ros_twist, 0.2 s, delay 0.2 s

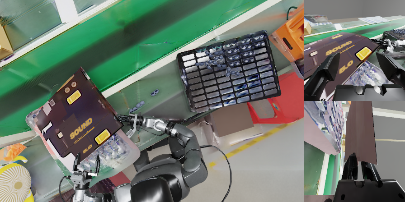R 287 123 122, 47 88 10, -11 -5 99, 10. L 164 276 203, 89 -39 -24, -40 -92 4, 80. Camera 287 -93 1032, 2 3 -100, -33 -94 -3

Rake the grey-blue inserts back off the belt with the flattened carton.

right_twist: {linear: {x: -0.008, y: 0.019, z: -0.004}, angular: {x: 0.01, y: -0.01, z: 0.03}}
right_gripper: {position: 0.000}
left_twist: {linear: {x: 0.000, y: 0.000, z: 0.000}, angular: {x: 0.00, y: 0.00, z: 0.00}}
left_gripper: {position: 0.080}
